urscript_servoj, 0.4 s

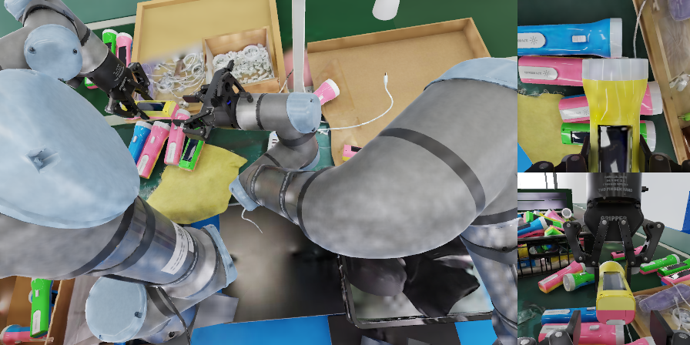R joints -33 -135 -99 37 121 -9, 419 356 181, 1 97 -26, 100 -2 -1, 65. L joints -46 -91 -114 -76 80 -44, 423 461 155, -1 -26 -97, 100 -2 0, 42. Camera 77 -1 776, 35 21 -91, 26 -96 -12
servoj([-0.5734, -2.3642, -1.7243, 0.6415, 2.1077, -0.1601]) # right
rq_move(67) # right
servoj([-0.8046, -1.5939, -1.9864, -1.3225, 1.3899, -0.7741]) # left
rq_move(133) # left

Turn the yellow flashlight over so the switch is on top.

servoj([-0.5347, -2.4388, -1.6070, 0.6036, 2.0690, -0.1466]) # right
rq_move(68) # right
servoj([-0.8046, -1.5932, -1.9863, -1.3225, 1.3899, -0.7727]) # left
rq_move(214) # left
